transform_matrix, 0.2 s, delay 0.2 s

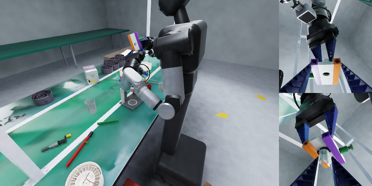R 289 6 453, -2 98 19, -67 -15 72, 30. L 271 38 420, 31 -92 26, 92 22 -33, 64. Camera -163 769 644, 41 -72 -56, -87 -50 0
right matrix: -0.740 -0.672 -0.023 0.289 0.108 -0.153 0.982 0.006 -0.664 0.725 0.185 0.453; gripper: 0.030
left matrix: -0.246 0.920 0.306 0.271 -0.336 0.216 -0.917 0.038 -0.909 -0.328 0.256 0.420; gripper: 0.064

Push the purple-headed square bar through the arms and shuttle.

right matrix: -0.771 -0.636 -0.002 0.292 0.059 -0.074 0.996 -0.031 -0.634 0.768 0.095 0.450
left matrix: -0.236 0.941 0.244 0.272 -0.142 0.215 -0.966 0.043 -0.961 -0.263 0.083 0.408; gripper: 0.023
